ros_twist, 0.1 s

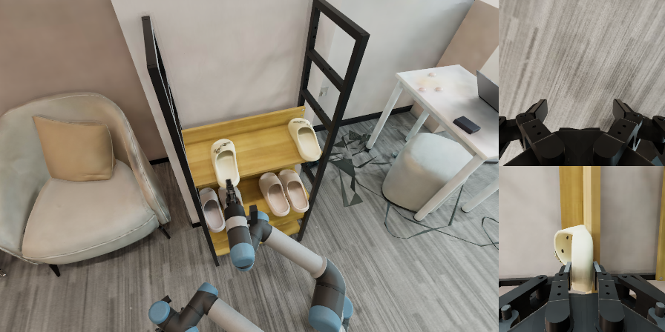R 438 185 871, 100 -9 -3, -3 0 -100, 25. L 142 545 323, 0 0 -100, 40 -92 0, 85. Camera -141 278 1714, 60 -18 -78, -29 -96 0

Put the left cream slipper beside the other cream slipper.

right_twist: {linear: {x: -0.002, y: 0.003, z: -0.002}, angular: {x: 0.00, y: 0.02, z: 0.02}}
right_gripper: {position: 0.000}
left_twist: {linear: {x: 0.000, y: 0.000, z: 0.000}, angular: {x: 0.00, y: 0.00, z: 0.00}}
left_gripper: {position: 0.085}
